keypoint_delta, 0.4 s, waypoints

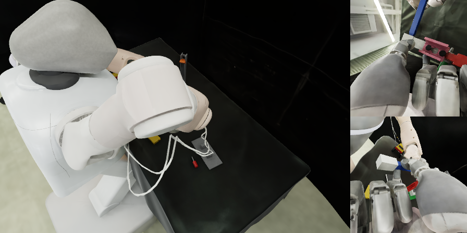R -74 666 573, -79 10 60, -2 -99 13, 11, tips -41 -87 195, -39 -105 194, -22 -78 97, -3 -80 91, 16 -85 80. L -28 710 746, 27 -41 -87, 81 58 -2, 33, tips -45 76 196, -43 118 197, -25 78 97, -3 80 93, 15 86 83. Camera 950, -1 79 61, 100 1 0

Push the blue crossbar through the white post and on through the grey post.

R502501504500489502500511499t500500500 L500500500503503500496498500t500500500i500500500m500500500
